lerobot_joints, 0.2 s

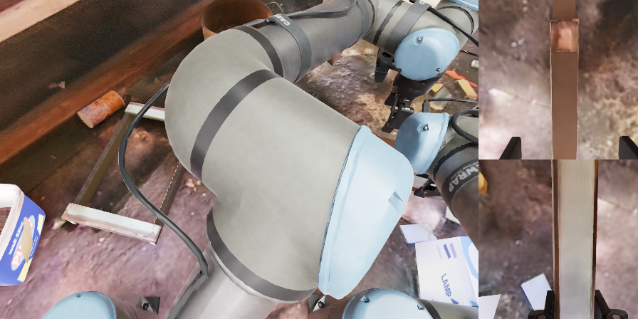R joints -99 -68 -135 -68 89 -80, 271 -409 141, 0 0 -100, 94 -33 0, 36. L joints -133 -131 -62 -78 89 -114, 461 -386 137, 0 1 -100, 94 -33 -1, 88. Camera 6 1 701, 51 -2 -86, -1 -100 2
{"right_j1.pos": -98.8, "right_j2.pos": -67.8, "right_j3.pos": -135.2, "right_j4.pos": -68.4, "right_j5.pos": 88.9, "right_j6.pos": -79.5, "right_grip.pos": 41, "left_j1.pos": -133.1, "left_j2.pos": -130.5, "left_j3.pos": -61.9, "left_j4.pos": -78.0, "left_j5.pos": 88.5, "left_j6.pos": -113.7, "left_grip.pos": 100}

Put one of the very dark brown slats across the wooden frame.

{"right_j1.pos": -98.8, "right_j2.pos": -67.8, "right_j3.pos": -135.2, "right_j4.pos": -68.4, "right_j5.pos": 88.9, "right_j6.pos": -79.5, "right_grip.pos": 28, "left_j1.pos": -133.2, "left_j2.pos": -131.6, "left_j3.pos": -64.6, "left_j4.pos": -74.3, "left_j5.pos": 88.5, "left_j6.pos": -113.8, "left_grip.pos": 71}
